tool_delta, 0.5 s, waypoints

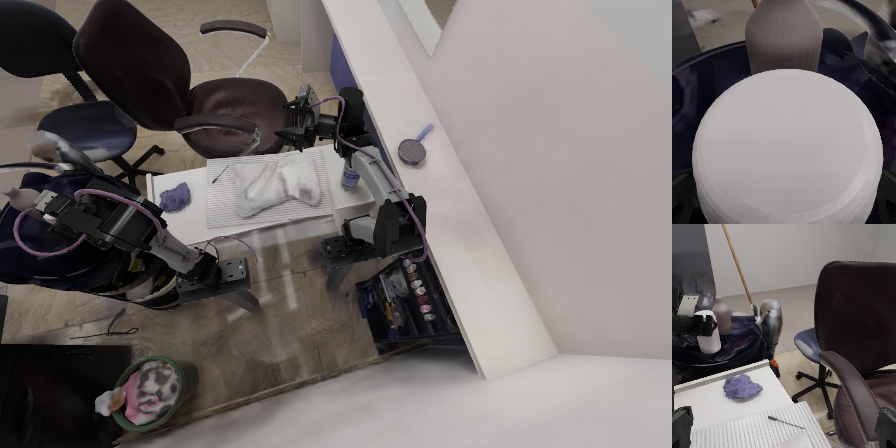R -73 550 528, -99 7 15, 15 1 99, 88. L -680 778 322, -85 44 31, 34 -1 94, 89. Camera 899, 11 91 39, 99 -12 0

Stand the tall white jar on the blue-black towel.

R500500500500499500501 L535502413499499501501
